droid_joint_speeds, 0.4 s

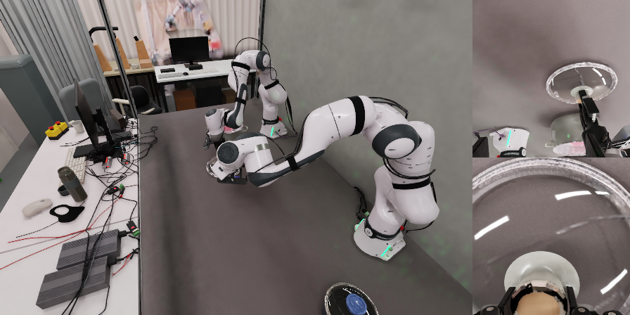R joints 11 24 17 -122 3 139 51, 465 -239 54, -17 9 -98, -42 -91 -1, 50. L joints -16 19 -9 -99 -45 110 -71, 506 103 295, -31 -64 -71, 90 -43 -1, 88. Camera 778 856 950, -27 -75 -61, -94 34 0

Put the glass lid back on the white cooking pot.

[-0.04, -0.13, 0.04, 0.00, 0.02, -0.13, 0.00, 0.90, 0.00, 0.00, 0.00, 0.00, 0.00, 0.00, 0.00, 0.01]
